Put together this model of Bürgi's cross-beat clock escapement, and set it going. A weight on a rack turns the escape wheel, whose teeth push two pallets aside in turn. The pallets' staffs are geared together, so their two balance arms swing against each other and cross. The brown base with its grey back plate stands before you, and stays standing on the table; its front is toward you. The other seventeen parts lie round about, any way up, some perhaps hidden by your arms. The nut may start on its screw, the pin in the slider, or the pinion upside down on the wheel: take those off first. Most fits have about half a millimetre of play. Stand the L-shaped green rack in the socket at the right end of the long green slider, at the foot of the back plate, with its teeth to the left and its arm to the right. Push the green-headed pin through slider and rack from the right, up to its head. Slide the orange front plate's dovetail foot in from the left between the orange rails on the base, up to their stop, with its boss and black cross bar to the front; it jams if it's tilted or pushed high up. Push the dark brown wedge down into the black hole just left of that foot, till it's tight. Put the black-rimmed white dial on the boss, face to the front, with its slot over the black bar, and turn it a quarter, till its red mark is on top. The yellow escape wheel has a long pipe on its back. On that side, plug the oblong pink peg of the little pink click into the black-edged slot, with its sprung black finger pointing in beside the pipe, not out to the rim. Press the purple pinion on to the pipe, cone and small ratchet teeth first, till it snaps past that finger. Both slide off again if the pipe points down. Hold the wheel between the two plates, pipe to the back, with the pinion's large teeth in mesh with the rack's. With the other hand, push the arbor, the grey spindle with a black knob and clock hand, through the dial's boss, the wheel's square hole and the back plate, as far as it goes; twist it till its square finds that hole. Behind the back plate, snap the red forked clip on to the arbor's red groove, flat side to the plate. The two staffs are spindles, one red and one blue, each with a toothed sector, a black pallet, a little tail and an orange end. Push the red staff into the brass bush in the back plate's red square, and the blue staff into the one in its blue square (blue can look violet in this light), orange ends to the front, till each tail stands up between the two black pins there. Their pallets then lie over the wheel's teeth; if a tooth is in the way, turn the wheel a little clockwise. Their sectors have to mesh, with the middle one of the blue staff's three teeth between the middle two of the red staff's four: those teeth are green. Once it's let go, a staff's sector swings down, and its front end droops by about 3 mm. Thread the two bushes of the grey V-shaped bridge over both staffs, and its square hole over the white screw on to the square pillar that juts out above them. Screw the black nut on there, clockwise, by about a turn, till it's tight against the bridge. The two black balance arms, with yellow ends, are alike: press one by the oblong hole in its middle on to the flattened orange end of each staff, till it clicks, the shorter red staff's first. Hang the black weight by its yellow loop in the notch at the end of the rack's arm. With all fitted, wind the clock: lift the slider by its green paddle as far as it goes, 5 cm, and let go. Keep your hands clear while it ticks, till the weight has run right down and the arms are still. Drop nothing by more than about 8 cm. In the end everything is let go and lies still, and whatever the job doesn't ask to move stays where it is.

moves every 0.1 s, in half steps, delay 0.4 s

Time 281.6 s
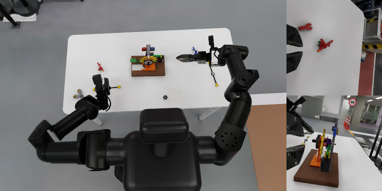C572 R547769393405529512531594517018e601708321 L429797371481563575597498525010e390722262

L470512488498476501500
L467512488500476503500
L478506495501486502500
L489502499
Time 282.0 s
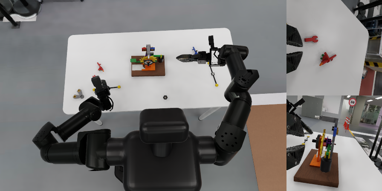C572 R547769393405529512531594517018e601708321 L424800369468564570591499542010e393727261

L493498501
L494498502
L494498502
L494498502
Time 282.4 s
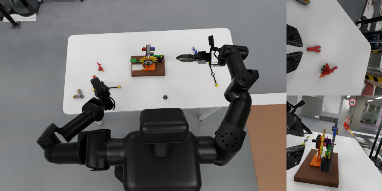C572 R547769393405529512531594517018e601708321 L421801367461564567586499551010e395730261

L494498502
L496498501
hold
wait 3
Re491500505 L492516516497498500513
